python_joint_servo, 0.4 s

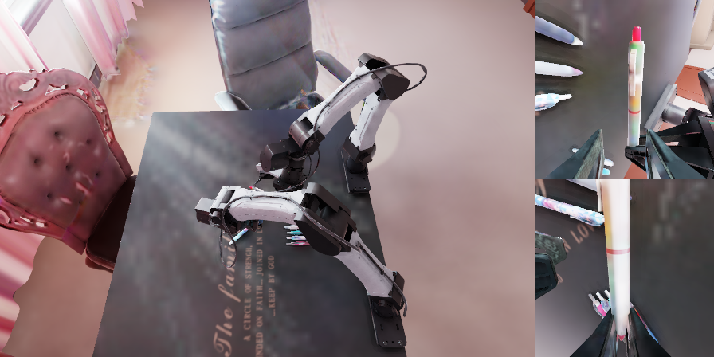R joints 27 85 51 -40 -13 61, 251 -62 81, 14 33 -93, -51 -78 -35, 12. L joints -23 132 104 -74 51 12, 319 -52 91, -43 -65 -62, -29 -55 78, 35. Camera 316 455 948, -1 -57 -82, -100 2 0
right.servo_j([0.463, 1.480, 0.891, -0.694, -0.233, 1.066])
right.gripper.move(0.012)
left.servo_j([-0.410, 2.303, 1.822, -1.293, 0.883, 0.201])
left.gripper.move(0.035)

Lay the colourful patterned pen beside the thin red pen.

right.servo_j([0.455, 1.479, 0.890, -0.688, -0.248, 1.057])
right.gripper.move(0.006)
left.servo_j([-0.423, 2.336, 1.847, -1.317, 0.929, 0.217])
left.gripper.move(0.036)
